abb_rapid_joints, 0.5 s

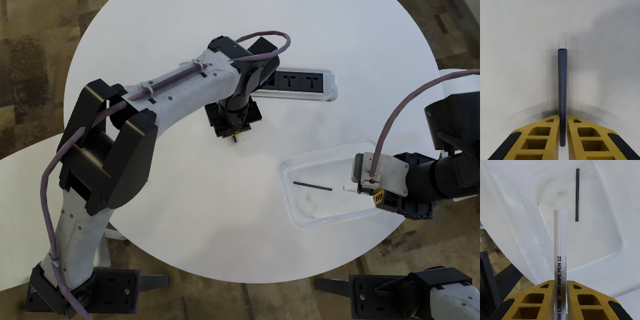R joints 9 65 50 -70 -17 -70, 175 -233 131, 5 30 -95, 98 -18 -1, 8. L joints -39 135 107 -65 0 -60, 340 32 13, -4 4 -100, 35 -93 -5, 4. Camera 40 9 710, 31 1 -95, 2 -100 0
T_ROB_R: MoveAbsJ [8.9,65.2,50.2,-69.5,-16.7,-69.6], vmax, fine, tool0;
T_ROB_R: g_MoveTo 7.8;
T_ROB_L: MoveAbsJ [-39.4,135.1,107.3,-65.4,0.5,-59.7], vmax, fine, tool0;
T_ROB_L: g_MoveTo 4.1;

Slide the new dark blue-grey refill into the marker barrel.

T_ROB_R: g_MoveTo 0.0;
T_ROB_L: MoveAbsJ [-41.9,122.8,100.1,-66.2,-8.2,-49.4], vmax, fine, tool0;
T_ROB_L: g_MoveTo 0.0;
